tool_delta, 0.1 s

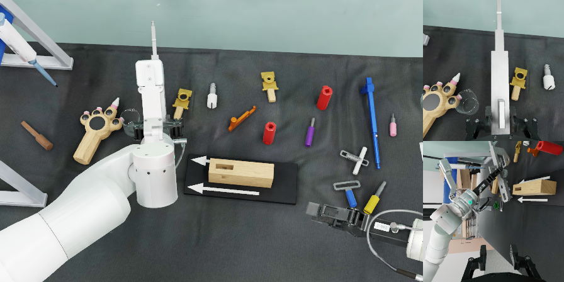R 168 776 262, -87 32 37, 37 93 5, 37. L -100 884 482, -7 68 73, 100 2 9, 26. Camera 955, 0 89 45, 100 0 0

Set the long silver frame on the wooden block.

R501505510512493506499 L503506470495513510486
